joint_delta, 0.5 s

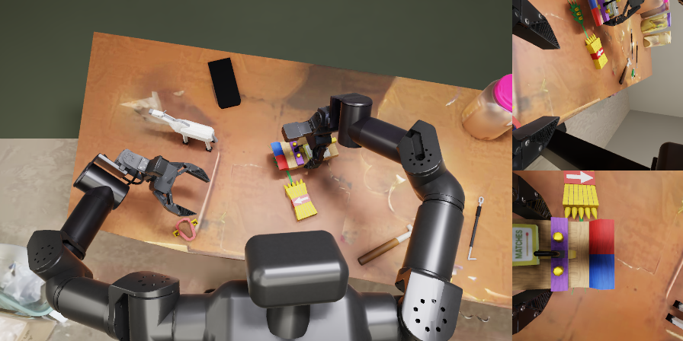R joints -88 -24 123 -66 -37 10 50, 504 -106 42, -8 24 -97, 96 28 -1, 92. L joints -30 58 -49 -80 30 -22 -82, 331 192 129, -30 -81 -50, -94 35 0, 99. Camera 13 58 1315, 32 -1 -95, -1 -100 1

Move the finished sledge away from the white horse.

R506504502531513463513459 L500500500500500500500501
